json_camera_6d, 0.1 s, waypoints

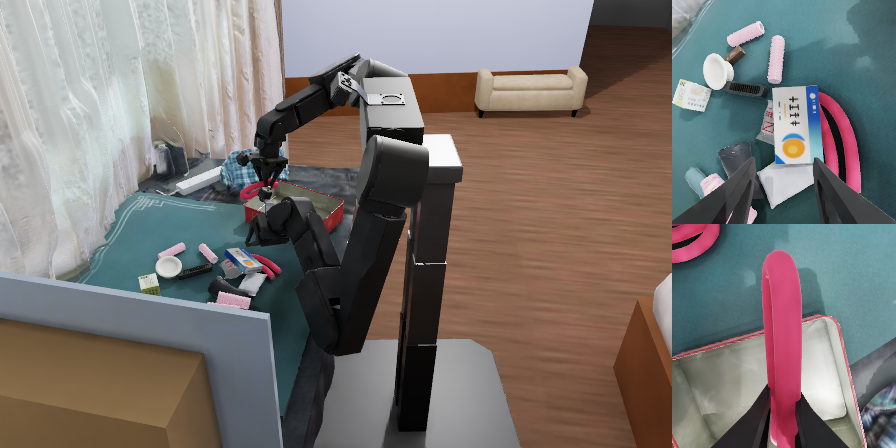R -198 -108 1780, -11 93 35, -68 -33 65, 14. L -202 47 1577, -64 48 60, 69 0 73, 44. Base. Camera 1035, 0 -83 -56
{"right": {"position": [-0.198, -0.108, 1.780], "rotation": [-0.721, 0.167, -0.673, -0.684, -0.329, 0.651], "gripper": 0.014}, "left": {"position": [-0.202, 0.047, 1.577], "rotation": [-0.347, -0.877, 0.333, 0.689, 0.003, 0.725], "gripper": 0.044}, "base": [0.000, 0.000, 0.000]}

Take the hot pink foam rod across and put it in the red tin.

{"right": {"position": [-0.201, -0.117, 1.806], "rotation": [-0.701, 0.182, -0.689, -0.697, -0.380, 0.608], "gripper": 0.000}, "left": {"position": [-0.204, 0.049, 1.587], "rotation": [-0.374, -0.873, 0.312, 0.675, -0.025, 0.737], "gripper": 0.045}, "base": [0.000, 0.000, 0.000]}
